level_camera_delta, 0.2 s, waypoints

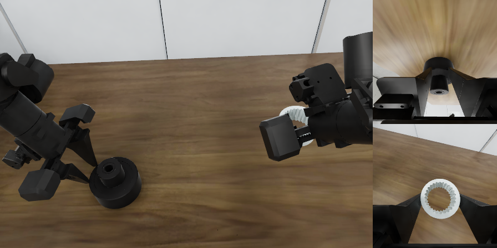R 165 424 334, -22 77 60, 94 1 33, 64. L -220 482 293, 40 91 -9, 18 2 98, 34. Camera 534, -5 77 63, 100 7 0

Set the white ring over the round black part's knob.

R494495500499497500494 L500503499498500501501
